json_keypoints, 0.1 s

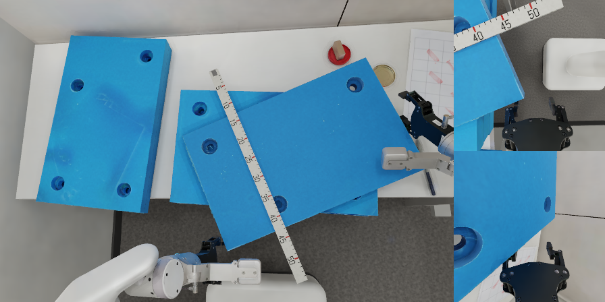R 701 -329 145, 72 32 -62, 59 18 78, 62. L 355 104 119, -1 -31 -95, -100 -4 2, 62. Camera 460 4 894, 19 11 -98, 0 -99 -11
{"right": {"points": [614.4, -367.2, 218.7, 676.5, -336.6, 112.5, 725.2, -322.0, 176.9]}, "left": {"points": [355.7, 141.3, 232.9, 313.5, 102.4, 119.8, 395.6, 105.8, 117.9]}}

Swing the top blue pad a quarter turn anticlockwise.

{"right": {"points": [620.9, -365.7, 217.1, 681.9, -334.2, 110.5, 729.7, -316.4, 174.6]}, "left": {"points": [347.2, 118.5, 237.8, 306.0, 76.5, 125.4, 388.1, 80.0, 124.1]}}
